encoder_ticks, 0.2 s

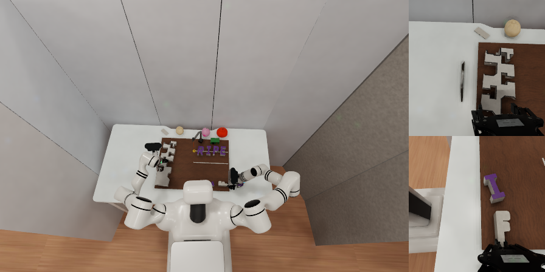R joints 37 72 -155 -84 96 38 -65, 258 -184 37, 0 38 -93, 100 -2 0, 9. L joints -22 -103 98 97 -27 -87 -31, 386 267 107, 35 2 -94, 7 -100 0, 61. Camera -140 -18 1452, 48 0 -88, 3 -100 1
2471,2862,284,1091,3142,2475,1310,9,1803,878,3167,3154,1744,1054,1695,61

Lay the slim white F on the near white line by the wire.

2481,2831,290,1052,3143,2484,1334,0,1803,878,3167,3154,1744,1054,1695,62
